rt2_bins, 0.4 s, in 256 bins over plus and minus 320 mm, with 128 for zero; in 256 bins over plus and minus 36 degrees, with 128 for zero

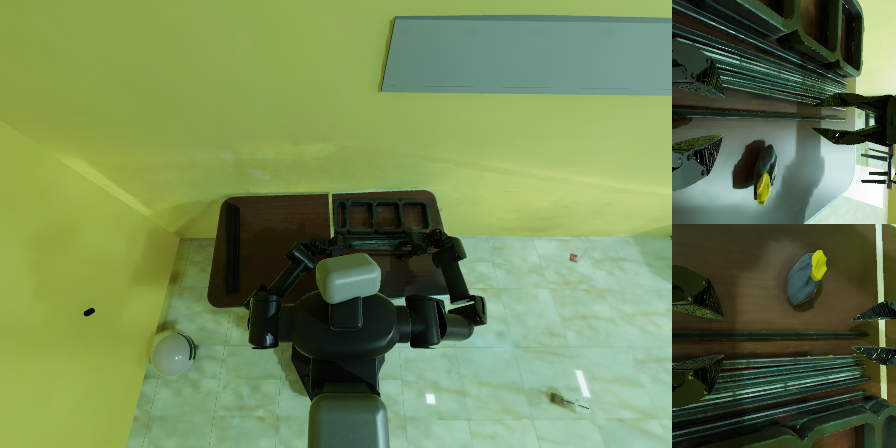R 366 -292 29, -1 57 -82, 100 3 0, 38. L 357 -77 32, 2 -82 -57, -100 -3 1, 38. Camera -41 32 1325, 40 -1 -92, 0 -100 1

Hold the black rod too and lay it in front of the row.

0 128 126 137 128 129 128 0 128 132 137 128 127 127 1
